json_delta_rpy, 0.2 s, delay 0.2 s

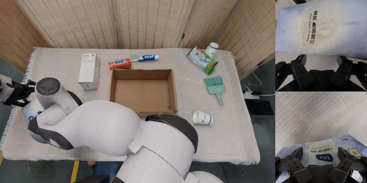R 417 385 123, 2 40 -92, -72 64 26, 76. L 484 490 122, 4 -38 -93, -78 57 -26, 68. Camera 203 -33 852, 40 0 -92, 1 -100 0

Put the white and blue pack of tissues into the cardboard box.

{"right": {"position": {"x": 2.5, "y": -2.6, "z": 8.8}}, "left": {"position": {"x": 0.0, "y": -6.7, "z": 9.0}, "rotation": {"roll": 0.1, "pitch": -0.3, "yaw": -0.2}}}
